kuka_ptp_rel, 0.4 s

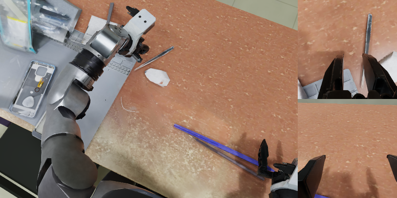R joints 1 -9 -23 -23 5 36 37, 297 -205 89, 90 27 -35, 27 -96 -4, 81. L joints -53 47 -24 32 -33 58 -26, 387 226 56, 51 -20 -84, -34 -94 2, 23. Camera 65 27 731, 27 15 -95, 49 -87 0

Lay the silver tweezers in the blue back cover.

L: PTP_REL {A1 -1.62, A2 -2.95, A3 -4.66, A4 3.28, A5 2.57, A6 -4.20, A7 -3.65}
L: GRIP(23.1)
